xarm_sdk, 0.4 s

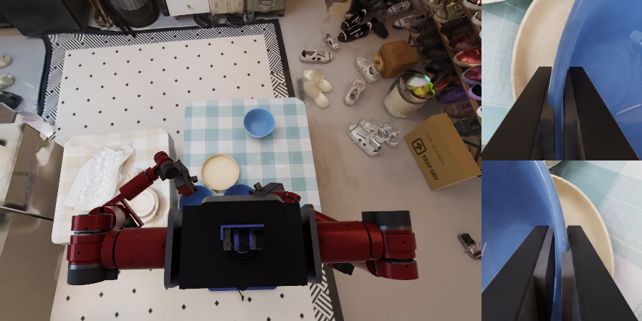R 262 -61 77, 27 54 -79, 53 -78 -35, 4. L 291 226 73, -25 -33 -91, -89 -29 35, 3. Camera -37 6 1328, 35 -1 -94, -3 -100 0
right.set_servo_cartesian([262.0, -61.0, 77.3, -156.2, -29.7, 21.8])
right.set_gripper_position(38)
left.set_servo_cartesian([290.7, 225.9, 73.5, 159.1, -12.9, -67.0])
left.set_gripper_position(28)

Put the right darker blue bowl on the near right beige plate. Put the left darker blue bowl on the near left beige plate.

right.set_servo_cartesian([262.4, -60.7, 77.2, -156.2, -29.7, 22.2])
right.set_gripper_position(375)
left.set_servo_cartesian([290.5, 225.3, 73.3, 159.3, -13.4, -67.5])
left.set_gripper_position(372)
